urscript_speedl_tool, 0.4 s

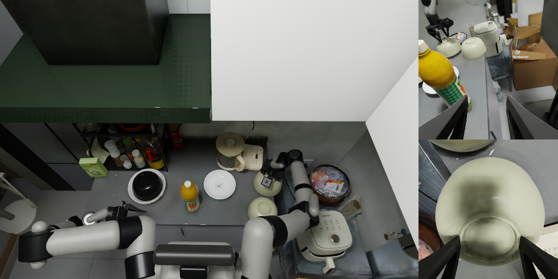R 293 1186 579, 0 100 -1, -87 1 50, 59. L -281 1010 318, 96 29 -1, -7 20 -98, 39. Camera 1290, -1 83 56, 100 2 0

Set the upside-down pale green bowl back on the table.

speedl(in_tool([0.005, 0.002, 0.027, 0.00, 0.00, 0.00]), a=5) # right
rq_move(96) # right
speedl(in_tool([0.000, 0.000, 0.000, 0.00, 0.00, 0.00]), a=5) # left
rq_move(139) # left
